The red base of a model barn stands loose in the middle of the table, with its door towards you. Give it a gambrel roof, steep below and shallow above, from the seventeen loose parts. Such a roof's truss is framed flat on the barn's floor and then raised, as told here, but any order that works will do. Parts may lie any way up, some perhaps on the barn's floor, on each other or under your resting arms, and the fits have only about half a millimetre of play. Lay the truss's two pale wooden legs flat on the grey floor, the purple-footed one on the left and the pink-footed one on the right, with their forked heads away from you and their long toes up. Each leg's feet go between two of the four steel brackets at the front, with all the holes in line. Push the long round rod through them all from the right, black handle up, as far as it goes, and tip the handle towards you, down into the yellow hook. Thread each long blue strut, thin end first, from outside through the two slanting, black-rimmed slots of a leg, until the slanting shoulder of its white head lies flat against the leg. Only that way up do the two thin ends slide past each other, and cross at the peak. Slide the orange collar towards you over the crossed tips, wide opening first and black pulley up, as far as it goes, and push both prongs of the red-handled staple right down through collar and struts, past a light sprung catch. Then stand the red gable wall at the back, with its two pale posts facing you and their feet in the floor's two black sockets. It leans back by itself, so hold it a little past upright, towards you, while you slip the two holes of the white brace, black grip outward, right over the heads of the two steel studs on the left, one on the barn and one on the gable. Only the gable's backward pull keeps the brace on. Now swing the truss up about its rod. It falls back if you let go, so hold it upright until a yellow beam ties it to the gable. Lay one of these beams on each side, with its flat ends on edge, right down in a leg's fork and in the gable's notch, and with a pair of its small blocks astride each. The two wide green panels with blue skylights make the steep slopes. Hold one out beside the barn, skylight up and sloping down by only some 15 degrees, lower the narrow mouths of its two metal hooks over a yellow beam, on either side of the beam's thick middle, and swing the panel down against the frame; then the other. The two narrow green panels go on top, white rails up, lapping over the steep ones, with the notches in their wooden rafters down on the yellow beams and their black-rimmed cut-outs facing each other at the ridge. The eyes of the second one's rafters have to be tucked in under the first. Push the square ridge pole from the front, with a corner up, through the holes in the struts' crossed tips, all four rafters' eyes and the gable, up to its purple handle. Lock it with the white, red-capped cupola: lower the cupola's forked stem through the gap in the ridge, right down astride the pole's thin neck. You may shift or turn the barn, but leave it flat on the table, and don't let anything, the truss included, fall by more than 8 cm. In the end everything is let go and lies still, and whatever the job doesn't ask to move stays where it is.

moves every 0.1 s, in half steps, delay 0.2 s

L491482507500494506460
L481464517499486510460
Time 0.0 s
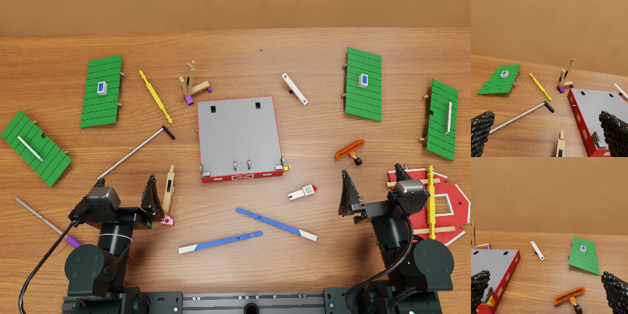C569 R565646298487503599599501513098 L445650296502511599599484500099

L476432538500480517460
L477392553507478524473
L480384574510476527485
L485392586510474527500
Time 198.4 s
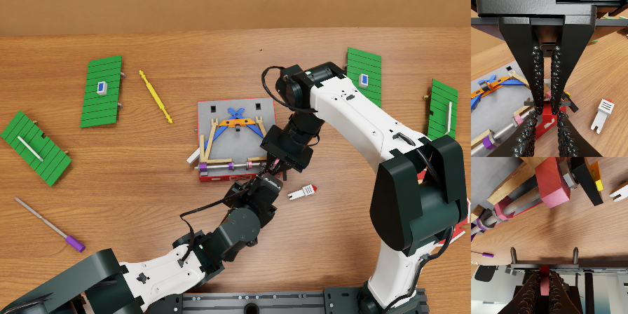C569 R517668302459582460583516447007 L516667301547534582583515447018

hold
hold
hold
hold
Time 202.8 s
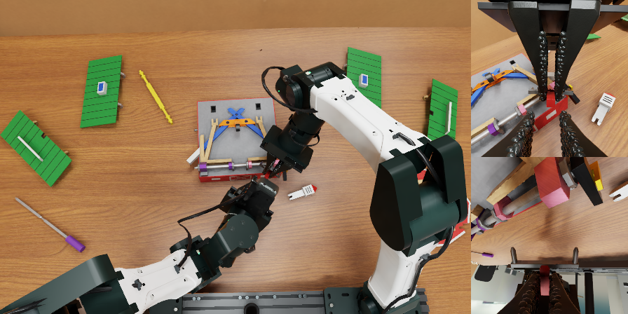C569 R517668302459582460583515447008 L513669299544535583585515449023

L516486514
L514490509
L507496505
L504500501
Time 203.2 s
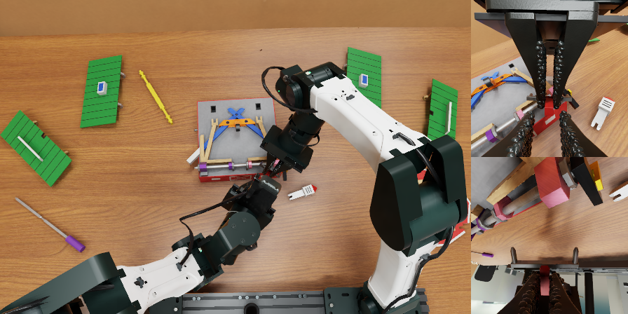C569 R517668302459582460583515447008 L515667301545533583584515448023

hold
L501498503500500500477
L499498502500500500477
L500498500500500500483
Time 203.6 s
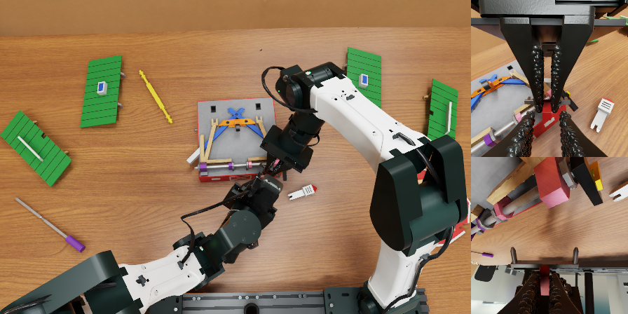C569 R517668302459582460583515447007 L515667301546534582584515447018

L500498500500500500483
L499498502500498500483
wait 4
L500498500500500500514
L500498500501500498505
hold
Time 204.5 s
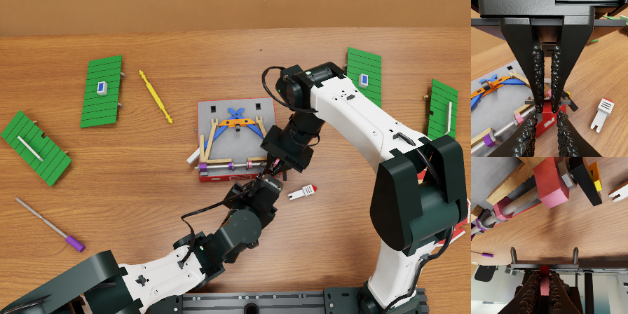C569 R517668302459582460583515447007 L516667301546534582584516447019

hold
L497502497
L497504497
L497504497
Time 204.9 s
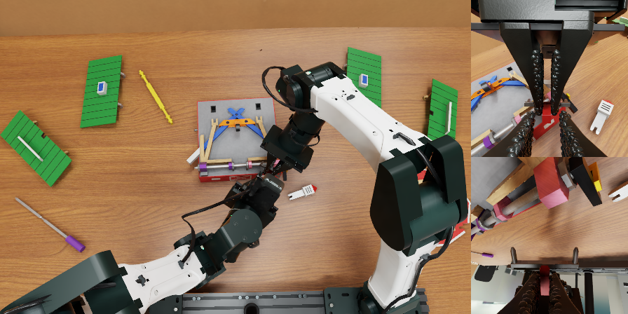C569 R517668302459582460583515447008 L516667301546533582584515447022

L488500485
L482496473497498501500
L481496474
L482492473
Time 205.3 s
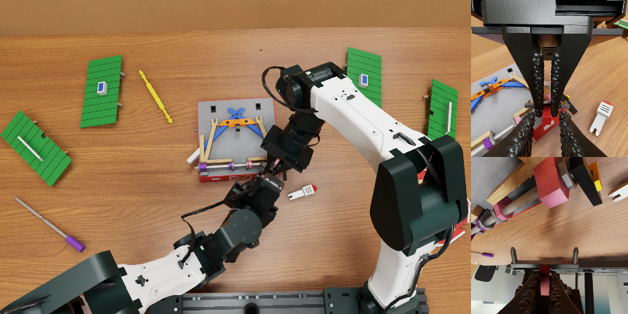C569 R517668302459582460583515447008 L515666300546533582584515447022

L480498472
L480500472
L484500479
L486504480
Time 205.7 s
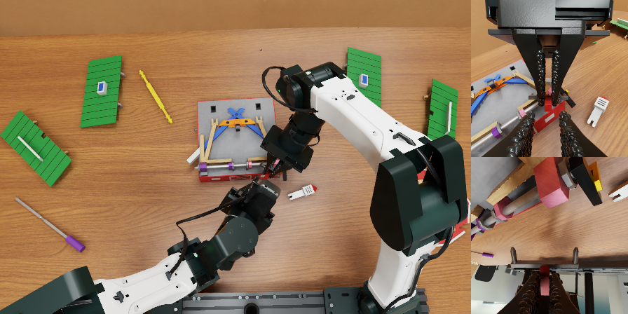C569 R517668302459582460583515447008 L513664297546533583584515447022

L485506478
L485506476
L485504478497500501500
L484506479
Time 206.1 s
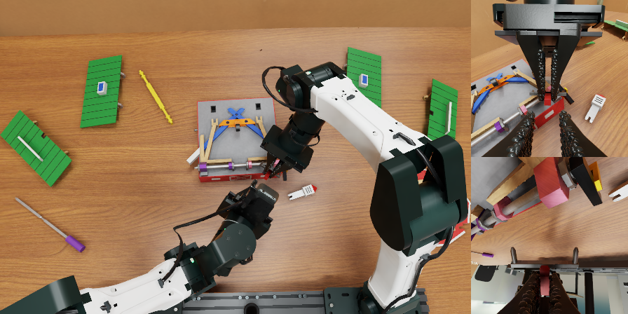C569 R517668302459582460583515447008 L513663295546533583584515447022

L486508485
L491510488
L491512490
L491512490
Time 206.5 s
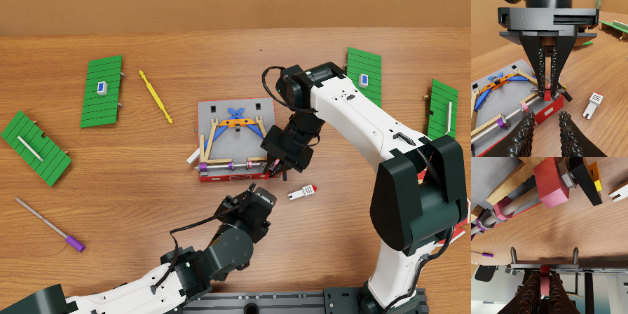C569 R517668302459582460583515447008 L512662293546532582584515447022

L493512491
L493512491
L494508494
L495504496
hold
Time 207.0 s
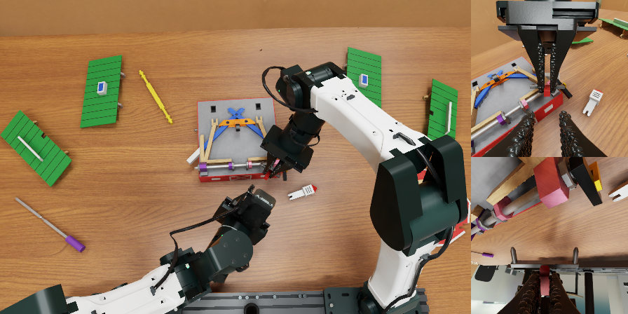C569 R517668302459582460583515447008 L511664292546534582584515447022

hold
hold
hold
L507504511499502502490
